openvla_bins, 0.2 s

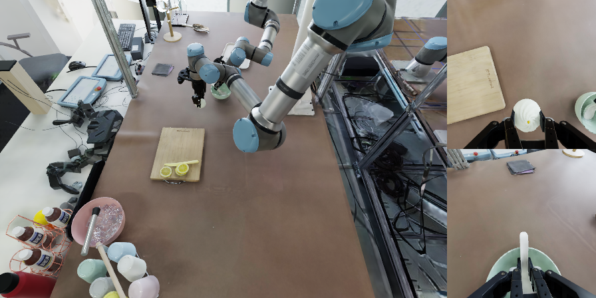R -43 -391 1457, -40 31 86, 53 -69 49, 15. L -126 -252 1253, -1 58 81, 31 -77 56, 49. Camera 1012, 1 -58 -81

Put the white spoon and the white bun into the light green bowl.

128 126 125 128 128 128 81 128 128 128 128 128 128 25
